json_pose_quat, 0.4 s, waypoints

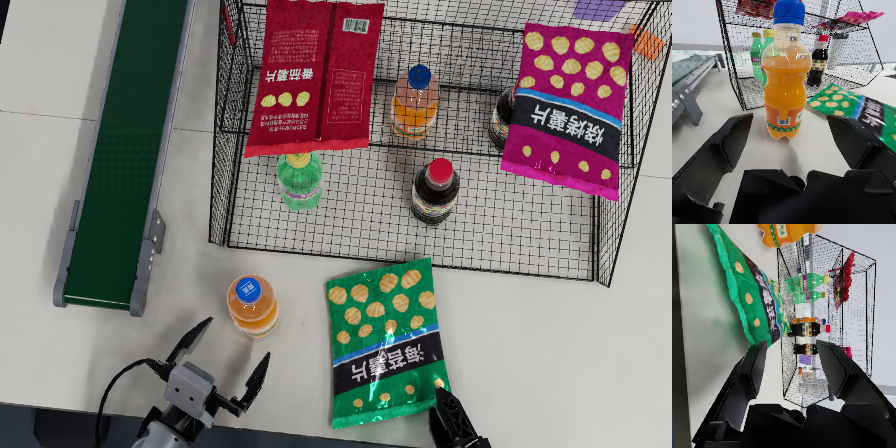R 223 -87 80, 76 61 -24, 28 2 96, 54. L 236 170 64, 95 -29 -9, -29 -96 2, 81. Camera 31 -13 1328, 29 8 -95, 26 -97 0
{"right": {"position": [0.223, -0.087, 0.080], "rotation": [0.222, 0.398, 0.678, 0.577], "gripper": 0.054}, "left": {"position": [0.236, 0.170, 0.064], "rotation": [0.106, 0.730, -0.099, 0.668], "gripper": 0.081}}

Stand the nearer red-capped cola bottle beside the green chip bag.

{"right": {"position": [0.257, -0.112, 0.101], "rotation": [0.167, 0.523, 0.560, 0.620], "gripper": 0.075}, "left": {"position": [0.220, 0.178, 0.082], "rotation": [0.101, 0.713, -0.099, 0.687]}}
